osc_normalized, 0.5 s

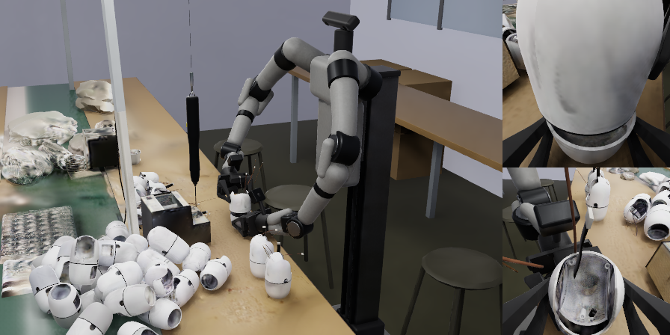R 341 14 101, 3 95 -32, 100 -3 2, 67. L 336 22 27, 40 -89 -23, -91 -41 0, 68. Camera 930 1692 857, -33 -88 -34, -94 35 0

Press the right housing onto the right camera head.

[-0.002, 0.001, -0.058, 0.003, 0.001, 0.002, -0.26, 0.002, 0.003, 0.000, 0.000, 0.000, 0.000, -0.33]
